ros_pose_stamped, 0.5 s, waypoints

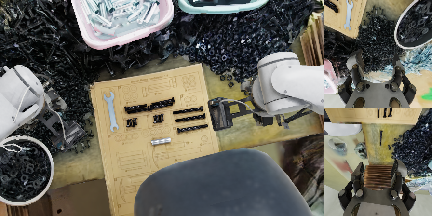R 307 -216 199, 0 0 -100, 100 0 0, 80. L 396 275 166, 0 0 -100, -50 86 0, 79. Camera 179 34 1242, 16 -3 -99, -21 -98 0
right_pose: {position: {x: 0.3065, y: -0.2162, z: 0.1991}, orientation: {x: 0.708, y: 0.706, z: 0.000, w: 0.000}}
right_gripper: {position: 0.0799}
left_pose: {position: {x: 0.3957, y: 0.2752, z: 0.1659}, orientation: {x: 0.261, y: -0.965, z: 0.000, w: 0.000}}
left_gripper: {position: 0.0794}

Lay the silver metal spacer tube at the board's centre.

finished: true
